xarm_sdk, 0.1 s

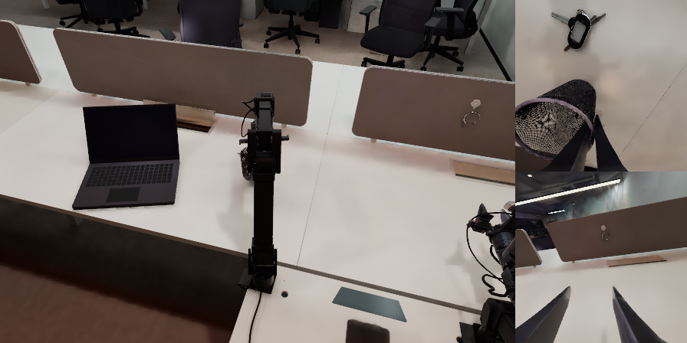R 276 -283 194, 100 8 -1, 8 -98 -18, 55. L 409 413 125, 10 3 -99, 37 -93 1, 4. Camera -523 171 939, 71 20 -68, 27 -96 0
right.set_servo_cartesian([275.8, -282.8, 193.9, -94.3, -79.4, -81.1])
right.set_gripper_position(534)
left.set_servo_cartesian([408.6, 413.1, 124.8, 179.6, -6.0, 21.5])
left.set_gripper_position(39)

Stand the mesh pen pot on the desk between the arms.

right.set_servo_cartesian([276.6, -282.7, 189.9, -97.8, -79.1, -77.4])
right.set_gripper_position(547)
left.set_servo_cartesian([403.2, 378.0, 126.5, 179.9, -7.0, 17.8])
left.set_gripper_position(0)
